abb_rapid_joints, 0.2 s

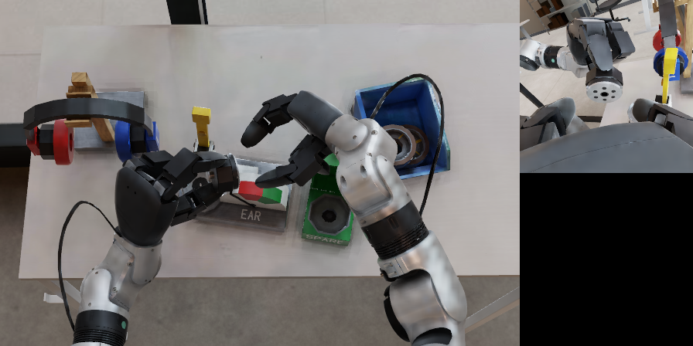R joints -61 -22 27 25 3 54 36, 364 -4 179, -35 87 -34, 91 24 -34, 56, tips -28 52 130, -29 118 127, -56 47 56. L joints -25 13 -7 32 51 -42 44, 345 45 176, 47 -85 -25, 37 -7 93, 42, tips 12 52 126, 11 102 132, 44 34 51. Camera 39 1 1029, 34 -1 -94, -3 -100 0
T_ROB_R: MoveAbsJ [-61.3,-22.2,26.5,25.0,2.8,53.8,35.6], vmax, fine, tool0;
T_ROB_R: g_MoveTo 55.5;
T_ROB_R: Set_thumb [-27.7,52.5,129.8];
T_ROB_R: Set_index [-29.4,118.0,127.0];
T_ROB_R: Set_middle [-56.3,47.2,56.0];
T_ROB_L: MoveAbsJ [-24.8,12.7,-6.6,32.4,50.9,-41.5,43.9], vmax, fine, tool0;
T_ROB_L: g_MoveTo 42.5;
T_ROB_L: Set_thumb [12.4,52.1,126.3];
T_ROB_L: Set_index [11.4,102.1,131.7];
T_ROB_L: Set_middle [43.9,34.2,51.5];

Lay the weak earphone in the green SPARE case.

T_ROB_R: MoveAbsJ [-61.0,-20.9,26.6,24.1,2.7,55.0,34.4], vmax, fine, tool0;
T_ROB_R: g_MoveTo 61.6;
T_ROB_R: Set_thumb [-27.6,53.0,129.8];
T_ROB_R: Set_index [-29.1,117.1,127.0];
T_ROB_L: g_MoveTo 24.3;
T_ROB_L: Set_index [11.4,102.2,131.7];
